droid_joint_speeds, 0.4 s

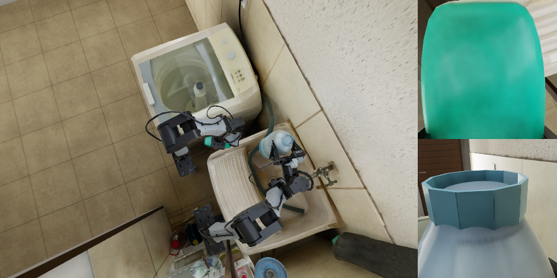R joints 11 119 61 65 -69 9, 424 52 376, 17 98 5, 98 -17 -3, 77. L joints 2 90 38 -44 5 30, 195 182 169, -10 -9 -99, -46 -88 12, 57. Camera 80 9 1233, 8 19 -98, 93 -37 0

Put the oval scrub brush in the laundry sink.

[0.00, 0.00, 0.00, 0.00, 0.00, 0.00, 0.59, -0.49, 0.24, 0.12, 0.08, 0.04, -0.01, 0.53]
